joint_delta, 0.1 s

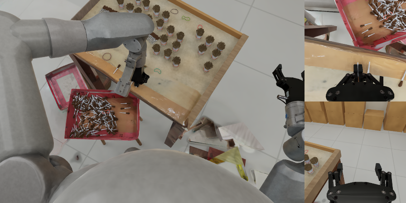R joints 11 11 0 -116 9 53 7, 568 -231 199, 95 15 -27, 16 -99 1, 69. L joints -104 40 129 -86 0 -48 -62, 391 237 22, -19 -1 -98, -5 100 0, 2. Camera 114 41 791, 29 13 -95, 42 -91 0

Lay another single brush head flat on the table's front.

L510496498508508498508498
